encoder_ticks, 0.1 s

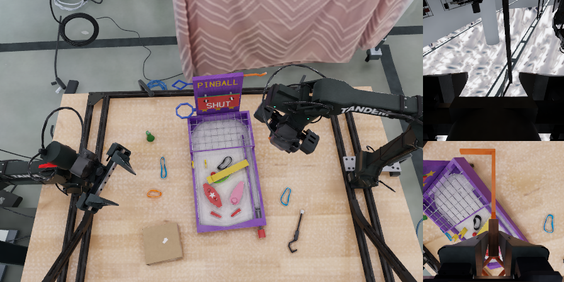R joints -15 83 80 -68 -1 -73, 81 -158 200, 7 30 -95, -52 -80 -29, 14. L joints 1 2 1 21 30 -1, -84 249 264, -49 -82 29, 87 -47 15, 80. Camera -312 22 997, 43 1 -90, -2 -100 -2
1883,2994,2953,1273,2039,1217,14,2057,2070,2065,2281,2387,2039,80

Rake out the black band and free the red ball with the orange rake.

1645,2964,2909,1344,1823,1212,0,2057,2070,2065,2281,2387,2039,80
